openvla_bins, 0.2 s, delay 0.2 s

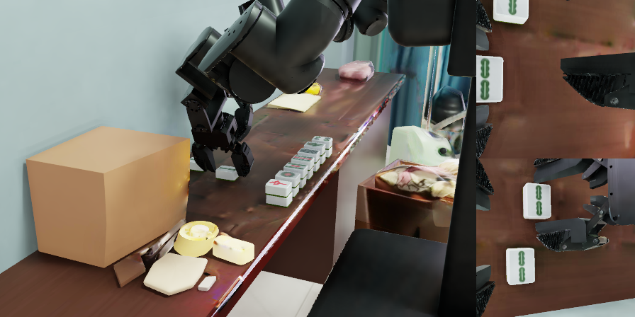R -42 -43 1313, -19 98 -11, -92 -13 37, 56. L -25 30 1250, 18 67 72, 93 12 -34, 57. Camera 478, 0 -94 -35

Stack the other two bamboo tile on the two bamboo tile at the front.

118 133 126 128 128 128 170 129 122 125 128 128 128 101
